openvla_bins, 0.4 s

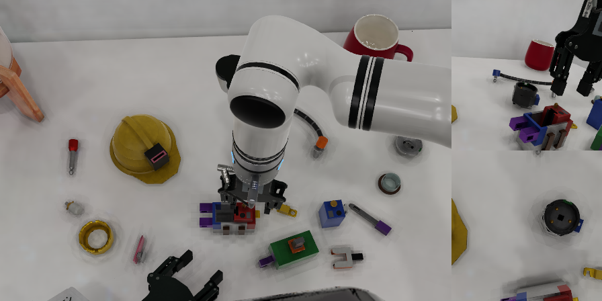R 36 75 715, 0 43 90, 99 14 -6, 43. L -38 174 721, 63 -49 61, 78 40 -48, 51. Camera 775, 0 -43 -90

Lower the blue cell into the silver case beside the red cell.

144 128 129 128 151 177 177 128 128 128 128 128 128 214
